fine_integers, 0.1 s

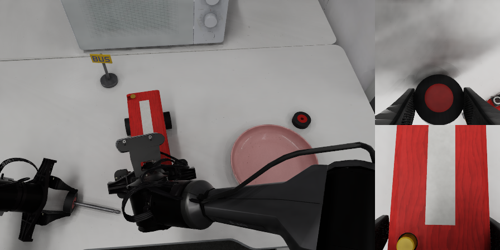R 264 1 93, 55 6 -83, 12 -99 0, 89. L 237 196 30, 15 -53 -83, 90 -28 34, 45. Camera 0 -54 693, 53 -4 -85, -7 -100 0
26395,61,9303,-29713,-1738,-8956,8922,23696,19647,3016,21345,14377,-2485,4546

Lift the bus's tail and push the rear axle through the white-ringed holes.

26587,-34,9302,-29790,-1579,-8993,8966,23709,19664,3014,21331,14362,-2473,3618
